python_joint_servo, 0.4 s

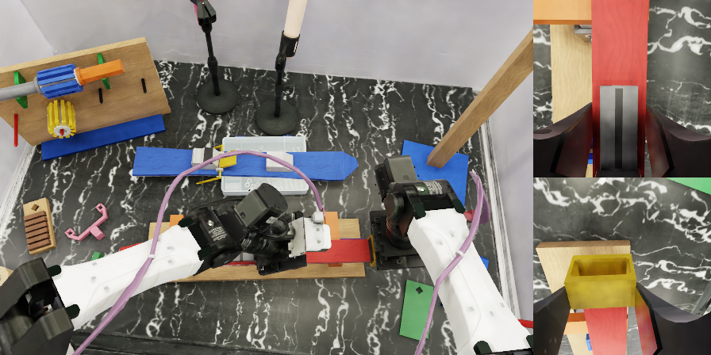R joints 11 93 74 -73 15 95, 281 -256 122, 3 -26 -96, -99 -12 0, 56. L joints -49 105 75 -20 22 25, 258 -77 106, 9 -70 -71, -99 -12 -1, 44. Camera 57 -41 893, 41 3 -91, 10 -100 1
right.servo_j([0.197, 1.618, 1.297, -1.269, 0.263, 1.659])
right.gripper.move(0.056)
left.servo_j([-0.860, 1.839, 1.305, -0.352, 0.384, 0.445])
left.gripper.move(0.044)

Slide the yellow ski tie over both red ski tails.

right.servo_j([0.239, 1.616, 1.297, -1.268, 0.225, 1.695])
right.gripper.move(0.015)
left.servo_j([-0.859, 1.863, 1.284, -0.405, 0.368, 0.448])
left.gripper.move(0.000)
